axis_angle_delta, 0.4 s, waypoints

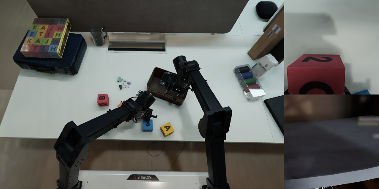R 480 -176 44, 7 2 -100, 91 -42 6, 6. L 354 17 42, 31 -9 -95, -30 -96 -1, 43. Camera 55 -1 895, 42 2 -91, 3 -100 0

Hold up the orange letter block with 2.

right position: -0.2 0.4 1.8; rotation: 0.46 -0.68 -0.57 0.5; gripper: 1.8
left position: 0.0 0.1 1.7; rotation: -0.01 0.80 0.60 0.5; gripper: 6.8
